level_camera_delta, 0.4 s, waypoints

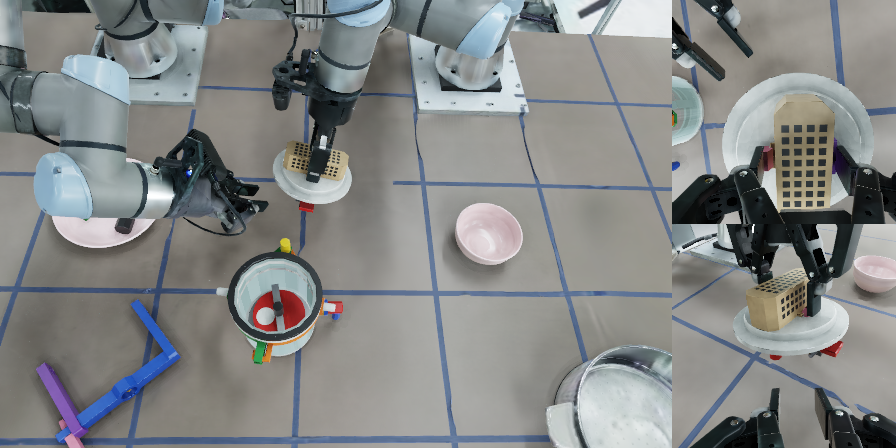R -98 690 446, 67 64 38, 50 -1 -87, 33. L 1 673 508, -17 97 -17, 9 19 98, 62. Camera 801, 5 86 50, 100 -5 0

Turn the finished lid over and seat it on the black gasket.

R500500500500500500499 L509418487450526522459
